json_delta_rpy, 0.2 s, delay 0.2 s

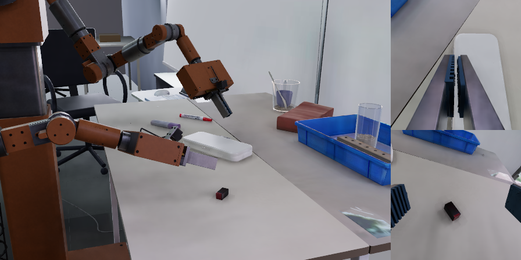R 380 -394 88, 93 -1 -36, 9 -96 27, 88. L 549 -107 106, 34 -57 -75, -86 -50 0, 2. Camera 144 -1127 401, 28 91 -30, 96 -29 0

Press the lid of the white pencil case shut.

{"left": {"position": {"x": -8.2, "y": -4.4, "z": -3.4}, "grip": 0.02}}
